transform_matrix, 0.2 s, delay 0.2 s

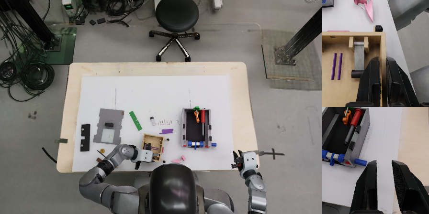R 169 -288 168, 80 14 -58, 17 -99 0, 16. L 149 63 51, -16 -72 -68, -98 19 3, 5. Camera 65 38 1115, 31 -1 -95, -1 -100 1
right matrix: 0.571 0.172 0.803 0.169 0.102 -0.985 0.139 -0.288 0.815 0.003 -0.580 0.168; gripper: 0.016
left matrix: -0.105 -0.982 -0.158 0.149 -0.668 0.187 -0.720 0.063 0.737 0.030 -0.676 0.051; gripper: 0.005

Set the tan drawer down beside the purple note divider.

right matrix: 0.570 0.173 0.803 0.169 0.102 -0.985 0.140 -0.288 0.815 0.002 -0.579 0.168; gripper: 0.017
left matrix: -0.155 -0.968 -0.198 0.145 -0.652 0.251 -0.716 0.056 0.742 0.018 -0.670 0.047; gripper: 0.000
